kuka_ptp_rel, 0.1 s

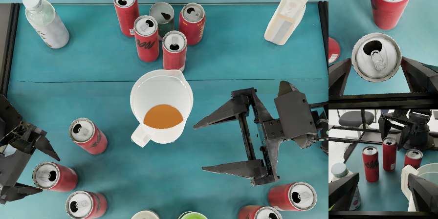R joints 11 -22 48 -1 -15 1, -73 -55 277, -17 96 -21, 99 17 1, 64. L joints -26 -43 67 0 30 0, -104 255 127, -26 -53 -81, -90 43 1, 64. Camera -165 6 807, 28 1 -96, 0 -100 -1

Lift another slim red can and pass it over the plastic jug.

R: GRIP(64.6)
L: PTP_REL {A1 0.14, A2 1.05, A3 0.10, A4 -0.21, A5 -1.16, A6 0.31}
L: GRIP(64.6)
